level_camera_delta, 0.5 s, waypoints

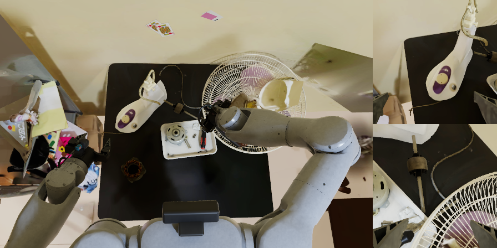R 96 1174 460, -30 82 49, 62 -22 75, 59. L -300 1081 322, 17 60 78, 97 2 -23, 83. Camera 1334, 1 94 33, 100 -1 0

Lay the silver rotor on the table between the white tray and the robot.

R396602557493484486499
